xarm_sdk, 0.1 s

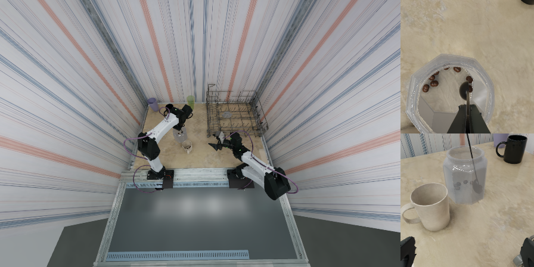R 220 -87 178, 42 86 -28, 90 -44 -1, 80. L 338 178 202, 36 33 -87, 88 -42 21, 3. Camera -167 -2 954, 49 0 -87, -1 -100 -1
right.set_servo_cartesian([220.1, -87.2, 178.1, -177.8, -74.0, 61.6])
right.set_gripper_position(746)
left.set_servo_cartesian([337.7, 178.0, 201.9, 166.5, -26.1, 70.7])
left.set_gripper_position(25)

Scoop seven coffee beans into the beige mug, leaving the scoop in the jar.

right.set_servo_cartesian([220.0, -87.2, 178.0, -177.5, -74.0, 61.3])
right.set_gripper_position(751)
left.set_servo_cartesian([342.6, 173.0, 197.9, 166.8, -25.7, 70.4])
left.set_gripper_position(0)
